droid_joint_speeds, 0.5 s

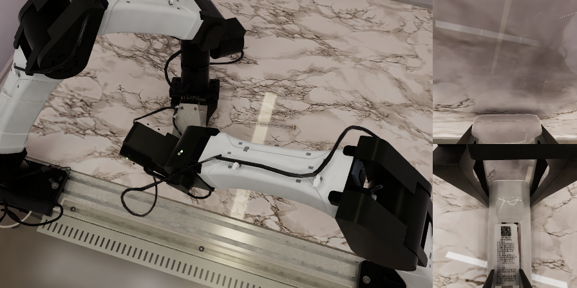R joints 83 131 100 -44 29 64, 148 75 44, 52 16 -84, 25 -97 -2, 22. L joints -44 135 102 -73 23 -54, 232 92 14, -44 -11 -89, 23 -97 0, 51. Camera -101 -39 701, 39 9 -92, 28 -96 2

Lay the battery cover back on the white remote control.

[-0.01, -0.01, 0.01, -0.02, -0.03, 0.01, 0.88, 0.00, 0.00, 0.00, 0.00, 0.00, 0.00, 0.68]
